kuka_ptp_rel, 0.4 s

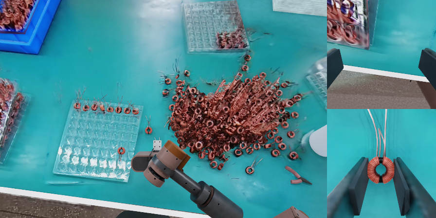R joints 140 -86 -144 -81 26 97 51, 471 -105 15, 34 0 -94, 1 -100 1, 24. L joints -115 -84 102 -110 -12 132 -20, 454 430 136, 1 2 -100, 5 -100 -2, 78. Camera 337 -126 786, 37 0 -93, 1 -100 0

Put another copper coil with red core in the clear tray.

R: PTP_REL {A1 2.45, A2 -1.49, A3 1.43, A4 -0.80, A5 1.40, A6 3.97, A7 -1.15}
R: GRIP(19.6)
L: GRIP(77.2)
